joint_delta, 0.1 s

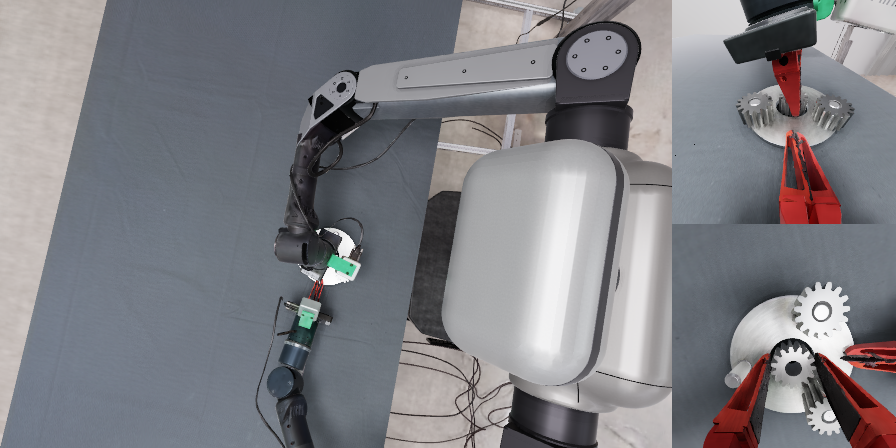R joints 13 177 -85 -15 -87 -71, 307 39 24, -25 8 -97, 29 96 0, 43. L joints 2 137 -89 -57 40 111, 318 108 16, -17 -93 -33, -99 17 2, 0. Camera 291 20 925, 1 -7 -100, -99 -16 0

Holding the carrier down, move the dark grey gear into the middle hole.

R500500499501500500510 L510498494518485501500
